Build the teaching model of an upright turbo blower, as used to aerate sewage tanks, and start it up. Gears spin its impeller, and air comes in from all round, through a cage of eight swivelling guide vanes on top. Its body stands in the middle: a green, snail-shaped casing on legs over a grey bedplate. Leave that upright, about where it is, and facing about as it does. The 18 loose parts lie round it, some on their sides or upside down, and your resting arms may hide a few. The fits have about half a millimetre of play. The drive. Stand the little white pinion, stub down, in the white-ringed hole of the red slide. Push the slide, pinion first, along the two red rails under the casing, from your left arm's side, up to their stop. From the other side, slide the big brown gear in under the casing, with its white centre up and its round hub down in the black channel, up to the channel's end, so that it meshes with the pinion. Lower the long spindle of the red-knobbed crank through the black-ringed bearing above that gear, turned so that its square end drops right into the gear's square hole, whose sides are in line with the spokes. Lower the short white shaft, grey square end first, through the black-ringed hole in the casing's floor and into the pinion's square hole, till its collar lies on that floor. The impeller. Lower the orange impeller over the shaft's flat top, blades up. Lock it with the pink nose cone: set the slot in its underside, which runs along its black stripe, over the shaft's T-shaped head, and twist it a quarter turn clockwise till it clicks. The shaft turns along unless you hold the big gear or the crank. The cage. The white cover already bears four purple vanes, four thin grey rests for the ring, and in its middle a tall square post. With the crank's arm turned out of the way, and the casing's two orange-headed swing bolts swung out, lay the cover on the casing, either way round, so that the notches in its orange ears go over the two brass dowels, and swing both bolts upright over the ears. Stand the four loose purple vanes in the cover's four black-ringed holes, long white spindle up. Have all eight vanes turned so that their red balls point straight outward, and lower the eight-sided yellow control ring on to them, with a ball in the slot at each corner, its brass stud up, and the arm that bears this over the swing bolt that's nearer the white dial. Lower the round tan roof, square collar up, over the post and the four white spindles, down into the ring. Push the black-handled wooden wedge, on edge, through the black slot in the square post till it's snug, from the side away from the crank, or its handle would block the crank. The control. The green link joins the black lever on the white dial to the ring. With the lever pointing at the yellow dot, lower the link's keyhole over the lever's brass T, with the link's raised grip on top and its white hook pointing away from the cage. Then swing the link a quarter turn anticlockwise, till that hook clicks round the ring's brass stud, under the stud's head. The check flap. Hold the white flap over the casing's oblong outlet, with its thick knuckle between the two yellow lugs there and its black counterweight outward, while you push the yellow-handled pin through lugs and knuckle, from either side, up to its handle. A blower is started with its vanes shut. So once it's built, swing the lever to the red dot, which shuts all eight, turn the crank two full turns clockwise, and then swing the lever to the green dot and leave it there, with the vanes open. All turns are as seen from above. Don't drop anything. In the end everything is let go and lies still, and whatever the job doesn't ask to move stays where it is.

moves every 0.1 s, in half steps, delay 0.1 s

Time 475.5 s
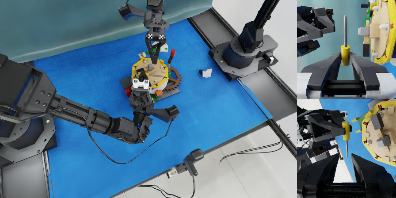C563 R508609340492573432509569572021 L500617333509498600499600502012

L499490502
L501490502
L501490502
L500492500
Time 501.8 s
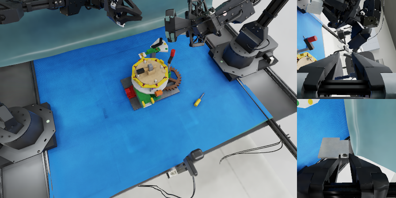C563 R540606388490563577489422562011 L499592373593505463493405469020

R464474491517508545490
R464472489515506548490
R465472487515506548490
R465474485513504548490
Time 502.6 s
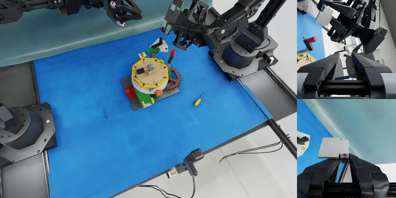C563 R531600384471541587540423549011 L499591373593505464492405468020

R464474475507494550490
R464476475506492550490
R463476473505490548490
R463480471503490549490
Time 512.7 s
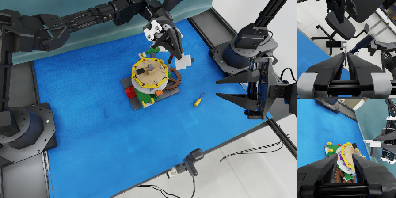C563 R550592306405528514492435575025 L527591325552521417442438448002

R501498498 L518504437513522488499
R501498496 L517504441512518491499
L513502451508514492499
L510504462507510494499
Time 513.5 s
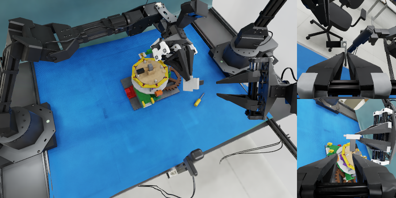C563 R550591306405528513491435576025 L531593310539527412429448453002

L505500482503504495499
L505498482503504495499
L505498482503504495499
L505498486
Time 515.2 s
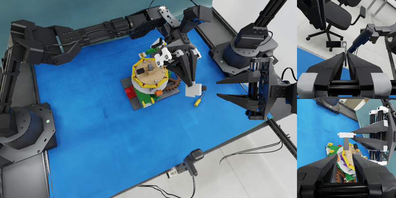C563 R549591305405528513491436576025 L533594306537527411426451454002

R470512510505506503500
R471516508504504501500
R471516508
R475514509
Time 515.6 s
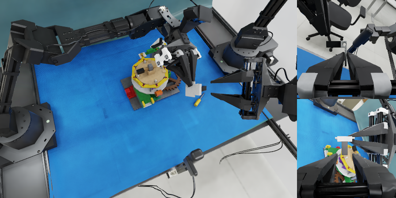C563 R546592306405527514493435576025 L533594306537527411426451454002

R479514508
R479514508
R477516508
R479516508
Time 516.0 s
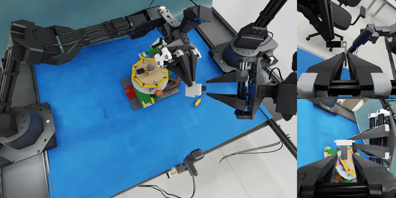C563 R543592306405527514493436576025 L533594306537527411426451454002

R484516509
R486516508
R488516508
R490516509
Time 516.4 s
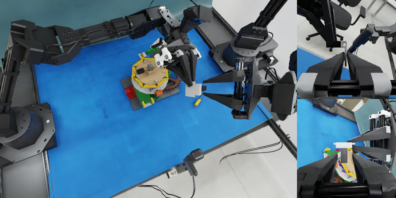C563 R541592307405527514493436576025 L533594306537527411426451454002

R492514508
R494514508
R494514508
R494514508
R494512508504502501474
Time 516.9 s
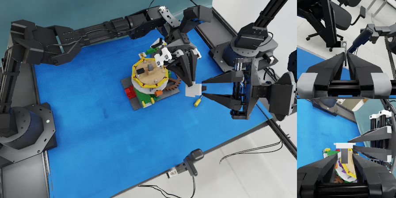C563 R540593307405527514494435576025 L533594306537527411426451454002

R497508505502502501474
R501504502502500499486
R501502502502500499489
R501502502502500499489
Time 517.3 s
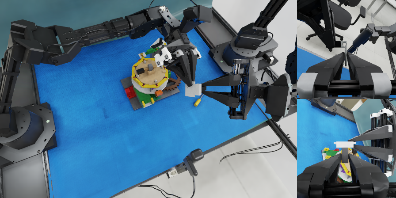C563 R540594307405526515494434575011 L533594306537528411426451454002

R501502502502500499489
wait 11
L501500498500500500514
L501498498500500500513
L500500500500500500509
R499496496
R499494496 L499502502
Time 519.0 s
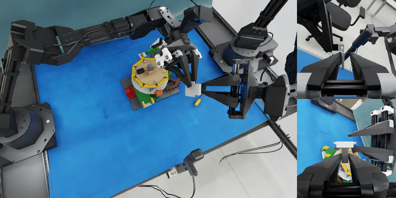C563 R540595308405526516494434575011 L533594306537527411426451454014

R499496496 L499502502
R499496496 L499502504
R499496498 L499500502
L490494524
L483490544
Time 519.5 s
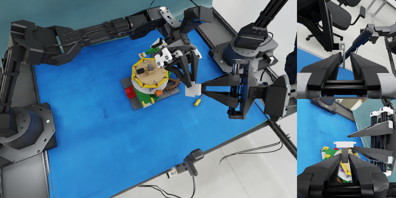C563 R540594308405526516494433574011 L533594306537528411426451454014

L475484561
L473486574
R527492501 L472476557507494509500
R553484504 L475468536514490515500
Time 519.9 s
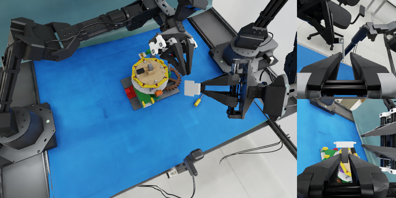C563 R540594308405526516495433574011 L529590314537529412426452453014

R574476513 L484478511518490520500
R582472525 L490484494518490522500
R578474535 L495496489517490522500
R576476541 L498506486515490525500
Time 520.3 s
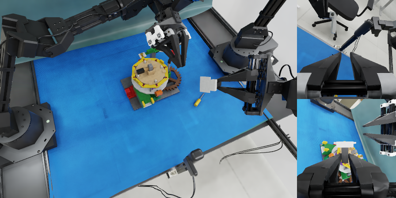C563 R551591310405526516495434575011 L526589318538541417436447444014

R575478546 L500510485515490525500
R573480546 L501514489515490525500
R546488533 L503516487518486526500
R521496517 L503522489521482530500
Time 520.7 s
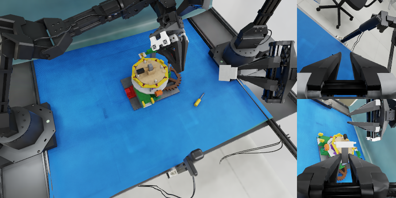C563 R564587316405526515494434575011 L526593316535554423449442436014

R505500509 L505526488521480532500
R500500508 L503532489522478533500
R500502506 L504532493523476531500
R500502506 L503532497524474529500
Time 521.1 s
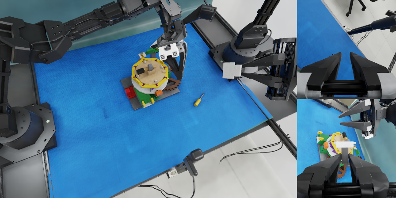C563 R565586318405526516494434575011 L527598314531569435470442424014

R501502504 L502532499524472529500
L502536501526472528500
L503536503526470526500
L503534503527470524500
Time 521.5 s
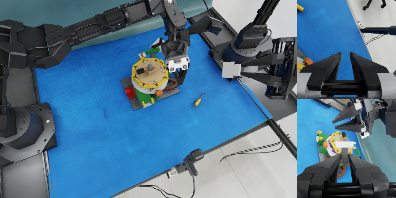C563 R565587318405526516494434575011 L528605314528583451494451413014

L502532508529470521506
L503532510530468519506
L503528512529466517506
L504526514531466514500
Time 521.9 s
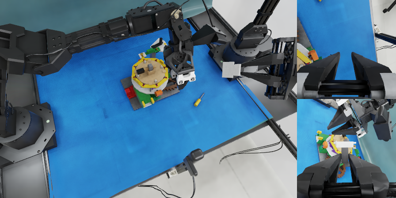C563 R565587318405526516494434575011 L530611315524592470517466408020

L506524515532468512500
L506524515534468509500
L509524518535466507505
L511524518536466504505
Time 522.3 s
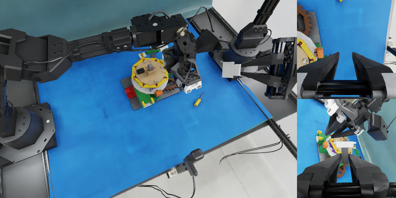C563 R565587318405526516494434575011 L531615317521597491538483409022

L512524520535466501505
L514528519537468498500
L516526520538470496500
L518528520538470494500
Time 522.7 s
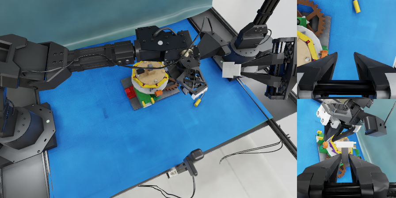C563 R565587318405526516494434575011 L534617319522596515556500417028

L523528516539472489505
L525530514538474487505
L528528513539478483505
L531530508538480481500
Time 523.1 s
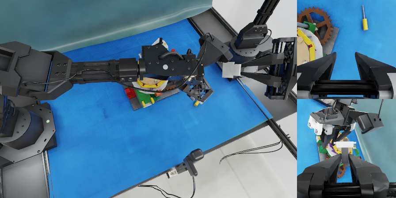C563 R565587318405526516494434575011 L538620321525589537571509430032

L536532504539484477500
L539538500539486475500
L545550492535492470500
L548564487535498468500
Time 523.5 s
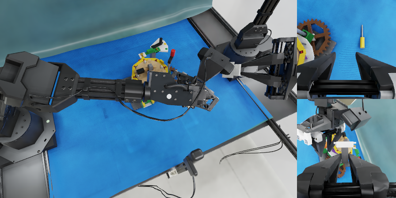C563 R565587318405526516494434575011 L545624321533575557581509442034

L533550491526502480500
L523558492518506489500
L519568495514508490500
L519580495511508489500
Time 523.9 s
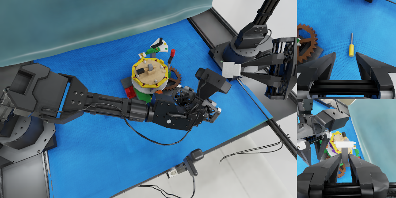C563 R565587318405526516494434575011 L551632318543563565582503443034

L512564497511506493500
L505558496508506498500
L500552500506506500500
L499552502505506503500
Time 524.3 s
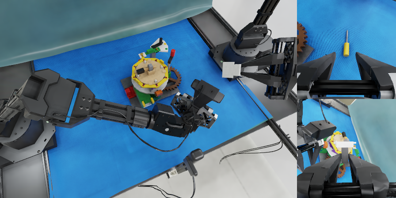C563 R565587318405526516494434575011 L553642318547559565581500441034

L497546503505504503500
L495540505
L495534505
L496532507
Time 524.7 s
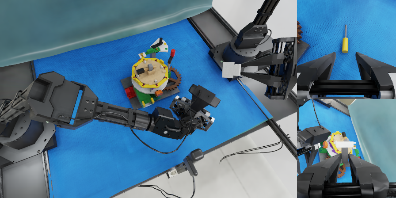C563 R565587318405526516494434575011 L553648317548559565580500440034

L498530507502502501500
L497530505
L495528505
L493524506
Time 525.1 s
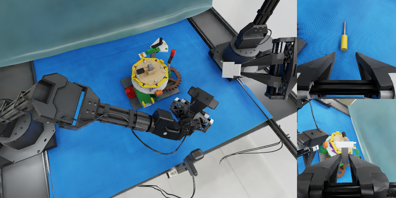C563 R565587318405526516494434575011 L554651317549559564580499439034

L495518505
L495516505
L495514505505502503500
L498510507
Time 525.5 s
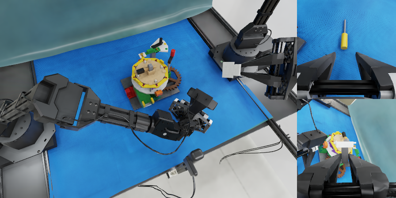C563 R565587318405526516494434575011 L553652317549559564580500439034

L495510505
L495510505
L497506505
L499502502
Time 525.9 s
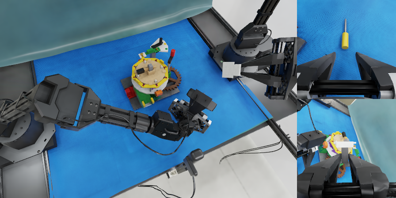C563 R565587318405526516494434575011 L553653317549559565579501439034

hold
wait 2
L511514518
L522528533
L521520532500500500500
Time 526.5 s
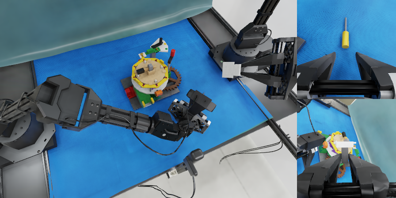C563 R565587318405526516494434575011 L553656318549559565579502439034

L521512532
L523510525
L521506515
L515500508
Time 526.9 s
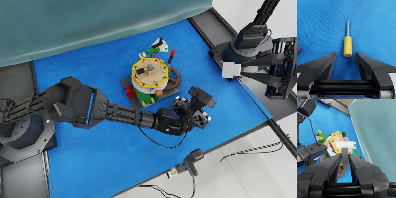C563 R565587318405526516494434575011 L556660324548559565579503439034

L512498507
L508498506
L505498503
L504498501
